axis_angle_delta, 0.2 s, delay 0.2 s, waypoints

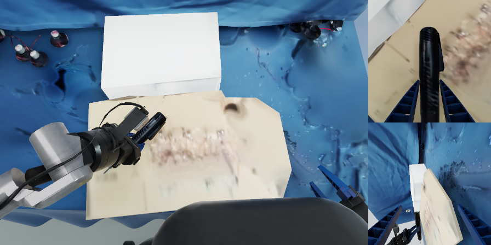R 207 -331 151, 85 40 -33, -30 -15 -94, 100. L 333 145 138, 35 -36 -87, -71 -70 0, 36. Camera 144 21 899, 30 -1 -96, -4 -100 0

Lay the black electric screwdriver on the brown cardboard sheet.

right position: 0.1 0.0 -0.1; rotation: 0.82 -0.41 -0.41 0.1; gripper: 10.1
left position: -0.9 -2.7 -0.4; rotation: -0.26 -0.07 -0.96 0.5; gripper: 0.0
